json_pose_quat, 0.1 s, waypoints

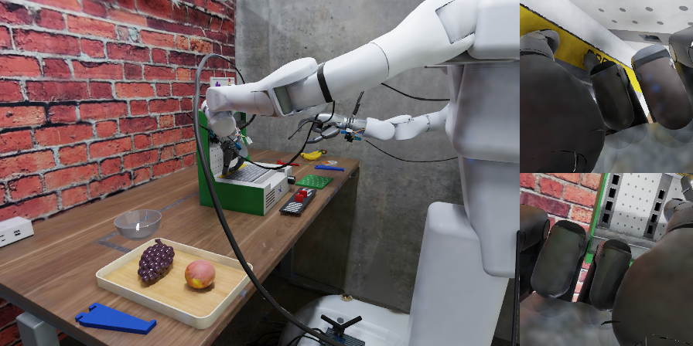R 435 -141 219, 70 43 -57, -70 25 -66, 46, tips -23 -129 249, -21 -186 251, -3 -137 150, 18 -140 143, 34 -152 127. L 648 74 107, 58 -4 -81, 6 -99 8, 29, tips -45 147 237, -45 184 237, -19 146 142, 0 150 132, 19 159 122. Camera 42 970 418, 45 -85 -28, -88 -47 0
{"right": {"position": [0.435, -0.141, 0.219], "rotation": [0.454, -0.605, 0.648, -0.088], "gripper": 0.046, "thumb": [-0.023, -0.129, 0.249], "index": [-0.021, -0.186, 0.251], "middle": [-0.003, -0.137, 0.150], "ring": [0.018, -0.140, 0.143], "little": [0.034, -0.152, 0.127]}, "left": {"position": [0.648, 0.074, 0.107], "rotation": [0.032, 0.952, 0.039, 0.303], "gripper": 0.029, "thumb": [-0.045, 0.147, 0.237], "index": [-0.045, 0.184, 0.237], "middle": [-0.019, 0.146, 0.142], "ring": [0.000, 0.150, 0.132], "little": [0.019, 0.159, 0.122]}}

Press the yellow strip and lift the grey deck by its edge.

{"right": {"position": [0.452, -0.109, 0.207], "rotation": [0.442, -0.624, 0.634, -0.116], "gripper": 0.045}, "left": {"position": [0.647, 0.074, 0.103], "rotation": [0.031, 0.952, 0.039, 0.303]}}
